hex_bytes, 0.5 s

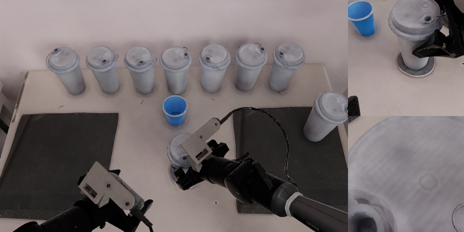R 14 743 319, -47 72 51, 74 0 67, 82. L -109 645 212, 52 63 57, 74 0 -67, 93. Camera 848, -3 86 52, 100 3 0

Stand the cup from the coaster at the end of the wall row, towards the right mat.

8378127C07F580580A47D800800800800800800000
